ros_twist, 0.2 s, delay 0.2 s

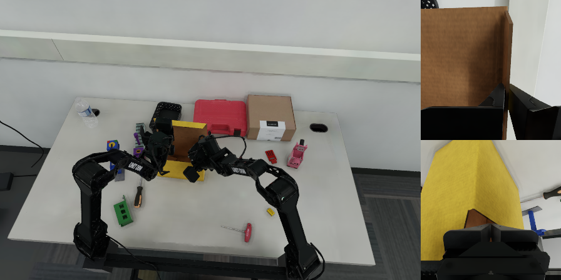R 373 60 187, 36 61 -70, -86 51 0, 0. L 469 163 302, 99 -2 -15, 15 0 99, 2. Camera -138 -41 1136, 55 3 -84, 9 -100 2

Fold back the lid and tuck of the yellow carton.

right_twist: {linear: {x: 0.000, y: 0.003, z: 0.006}, angular: {x: 0.00, y: 0.00, z: 0.00}}
right_gripper: {position: 0.000}
left_twist: {linear: {x: -0.001, y: 0.001, z: -0.013}, angular: {x: 0.00, y: 0.03, z: 0.01}}
left_gripper: {position: 0.026}
